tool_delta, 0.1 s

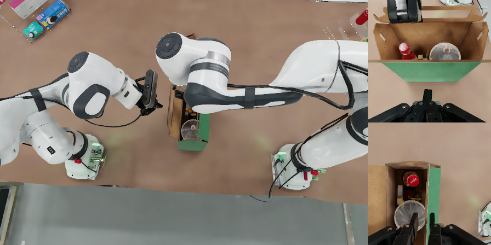R 59 774 299, 26 96 -1, 96 -26 -1, 22. L -94 803 287, 52 85 -4, -6 -1 -100, 0. Camera 1114, 1 96 26, 100 -1 0

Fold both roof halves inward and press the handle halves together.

R511509496497499505501 L497499500501502500501
